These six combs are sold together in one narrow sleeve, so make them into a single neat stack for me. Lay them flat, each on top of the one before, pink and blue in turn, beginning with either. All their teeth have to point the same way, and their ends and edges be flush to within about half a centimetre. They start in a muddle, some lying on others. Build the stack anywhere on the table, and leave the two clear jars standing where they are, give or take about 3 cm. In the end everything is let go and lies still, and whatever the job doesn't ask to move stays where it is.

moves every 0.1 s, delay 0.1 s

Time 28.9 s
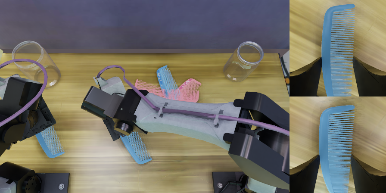C569 R489676294483594529588501547053 L426670295474587543586500551054

R503513493498497496490
R504513495498498496490
R504513496498499496490
R504513497498499497490
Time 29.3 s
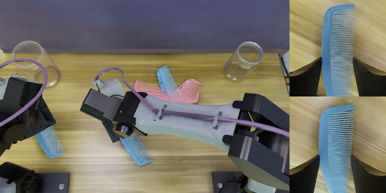C569 R489677293483594528587501549053 L426670295474587543586500551054

R504513497498499497490
R504513497498499496490
R504512497498500496490
R504511497499500497490
R502507498
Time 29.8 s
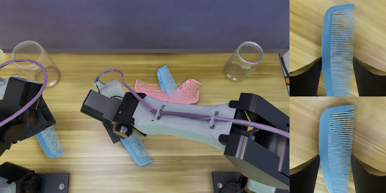C569 R489678292484595527587500549053 L426670295474587543586500551054

R502503499
hold
hold
hold
R500501500500500500534
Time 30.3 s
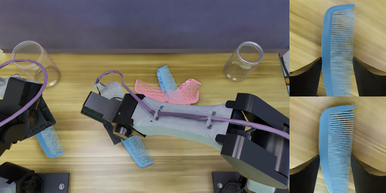C569 R490679292485595527587499550053 L426670295474587543586500551054

R500501500500500500534
R500500500500500500523
hold
hold
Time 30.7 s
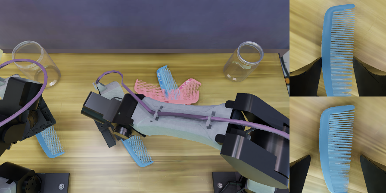C569 R490680292485595527587499550086 L426670295474587543586500551054

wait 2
R494477503502500504500
R487453506503500508500
R495441516503496507500
R499430528504492509500
R520450543499475502500
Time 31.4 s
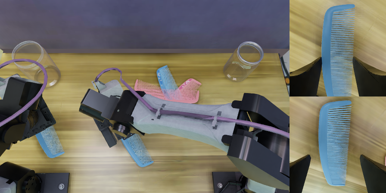C569 R491674292487596526586498551086 L426670295474587543586500551054

R539475555494460494500
R551489560492444488500
R553493561491433486500
R542495553493435489486
